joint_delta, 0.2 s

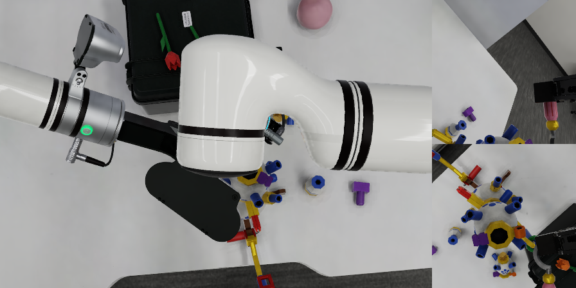R joints 98 94 -133 -75 74 98 -60, 376 -22 336, 33 -13 -94, 61 79 10, 25. L joints -50 -95 98 48 -107 -90 34, 332 17 311, -19 -87 -46, -59 -28 76, 4. Camera 160 27 977, 27 -1 -96, -5 -100 0

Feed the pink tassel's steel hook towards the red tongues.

R499502499505499498497497 L500500500500500500500496
